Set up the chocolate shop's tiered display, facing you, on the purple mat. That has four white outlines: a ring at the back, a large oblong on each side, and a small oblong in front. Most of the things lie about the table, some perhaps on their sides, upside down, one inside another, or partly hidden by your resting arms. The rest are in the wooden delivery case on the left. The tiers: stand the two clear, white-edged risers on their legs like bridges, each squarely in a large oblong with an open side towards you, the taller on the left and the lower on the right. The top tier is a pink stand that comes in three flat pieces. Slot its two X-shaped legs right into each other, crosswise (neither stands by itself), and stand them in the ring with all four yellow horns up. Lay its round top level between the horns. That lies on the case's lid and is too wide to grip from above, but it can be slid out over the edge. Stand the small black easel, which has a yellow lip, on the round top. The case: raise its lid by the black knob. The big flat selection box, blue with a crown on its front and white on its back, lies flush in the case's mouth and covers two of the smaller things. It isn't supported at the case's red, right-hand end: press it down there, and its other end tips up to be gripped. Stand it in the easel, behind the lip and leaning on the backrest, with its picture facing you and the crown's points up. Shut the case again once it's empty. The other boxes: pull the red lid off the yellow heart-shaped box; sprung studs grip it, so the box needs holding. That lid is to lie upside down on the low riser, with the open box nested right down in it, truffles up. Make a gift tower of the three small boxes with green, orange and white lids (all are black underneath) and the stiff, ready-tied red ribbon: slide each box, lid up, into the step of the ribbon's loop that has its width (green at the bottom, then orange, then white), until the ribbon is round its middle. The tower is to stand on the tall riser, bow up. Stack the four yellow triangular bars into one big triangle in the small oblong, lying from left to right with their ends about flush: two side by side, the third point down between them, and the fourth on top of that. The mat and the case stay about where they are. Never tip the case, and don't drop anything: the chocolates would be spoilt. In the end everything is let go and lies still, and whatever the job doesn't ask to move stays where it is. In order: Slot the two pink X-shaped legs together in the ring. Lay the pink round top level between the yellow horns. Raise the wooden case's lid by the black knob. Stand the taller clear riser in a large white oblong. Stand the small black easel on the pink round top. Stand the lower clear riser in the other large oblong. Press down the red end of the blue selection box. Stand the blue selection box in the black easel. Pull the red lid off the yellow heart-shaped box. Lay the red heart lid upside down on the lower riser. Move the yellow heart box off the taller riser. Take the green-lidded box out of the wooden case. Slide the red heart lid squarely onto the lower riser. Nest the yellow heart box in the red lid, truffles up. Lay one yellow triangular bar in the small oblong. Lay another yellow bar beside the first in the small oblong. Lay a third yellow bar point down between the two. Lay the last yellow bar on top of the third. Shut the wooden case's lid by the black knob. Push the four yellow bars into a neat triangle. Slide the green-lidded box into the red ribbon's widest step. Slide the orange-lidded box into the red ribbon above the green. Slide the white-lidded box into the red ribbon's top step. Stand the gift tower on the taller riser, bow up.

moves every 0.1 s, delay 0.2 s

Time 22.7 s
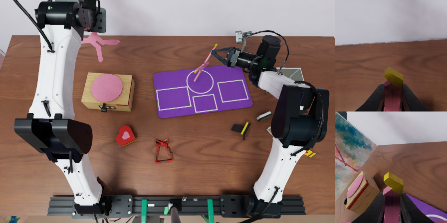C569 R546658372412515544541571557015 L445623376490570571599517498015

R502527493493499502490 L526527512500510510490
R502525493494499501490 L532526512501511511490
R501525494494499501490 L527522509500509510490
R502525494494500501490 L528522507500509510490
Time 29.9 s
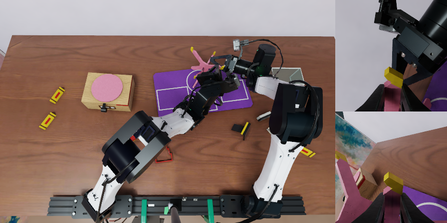C569 R546667370411516543539576552015 L548656352543515589551577462015

R500502499 L500511501
L500510501
L501511500
L501511500
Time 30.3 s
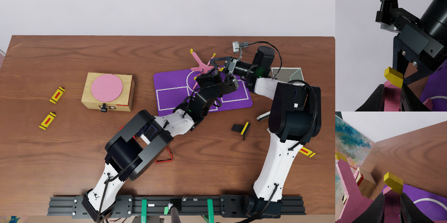C569 R547669370411516543539577551015 L548659352542516589551577462015

L501512500
L501510500
L501506499
L501503499
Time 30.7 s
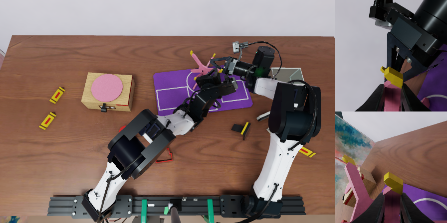C569 R547669370411516543538577551015 L548662352542516589551577462015

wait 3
L501502500
L501504500500501501490
L501505500
L501506500
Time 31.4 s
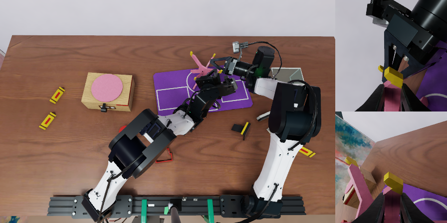C569 R547669370411516543538577551015 L548663352542516589551577462015

L499504499
L497503497
L497503496
L496503495
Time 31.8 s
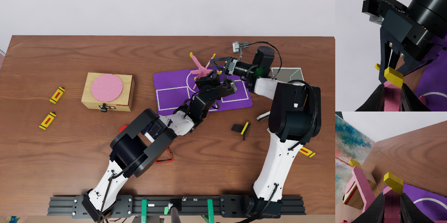C569 R547669370411516543538577551015 L548665352542516589551577462015

L497504496
L498505498
R501500502 L500507501
R501500502 L502509503
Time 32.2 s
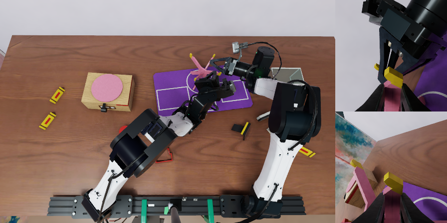C569 R546669369411515542537577551015 L548665351544515589551577462015

L502509503
L501510504
L501507504
L501504504
